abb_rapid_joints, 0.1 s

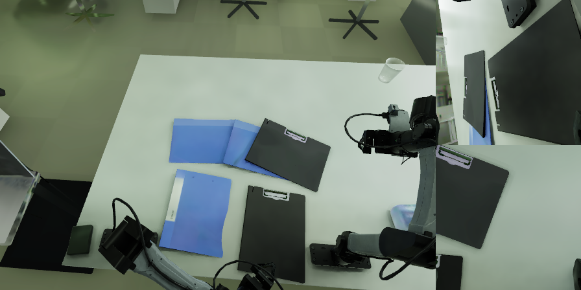R joints -13 78 99 -85 -6 -10, 275 -419 320, 46 0 -89, -2 -100 -2, 97. L joints -119 114 85 -31 -55 24, -96 -91 160, 58 -64 -50, -47 23 -85, 97. Camera -161 43 968, 53 4 -85, 7 -100 0
T_ROB_R: MoveAbsJ [-12.9,77.8,99.2,-84.7,-6.3,-10.0], vmax, fine, tool0;
T_ROB_R: g_MoveTo 97.4;
T_ROB_L: MoveAbsJ [-118.6,113.7,84.6,-31.1,-55.3,23.7], vmax, fine, tool0;
T_ROB_L: g_MoveTo 97.0;

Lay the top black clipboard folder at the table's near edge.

T_ROB_R: g_MoveTo 98.2;
T_ROB_L: MoveAbsJ [-118.8,114.0,84.3,-43.0,-54.7,23.0], vmax, fine, tool0;
T_ROB_L: g_MoveTo 98.2;
